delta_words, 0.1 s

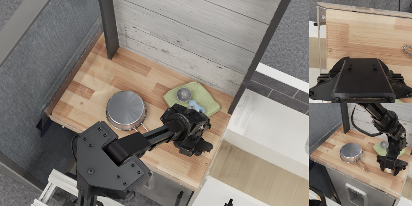R 77 853 254, 0 100 1, -94 0 35, 38. Camera 874, 0 92 39, 100 0 0

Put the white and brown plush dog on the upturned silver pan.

R up 4 away 1 tipaway 0 close 7
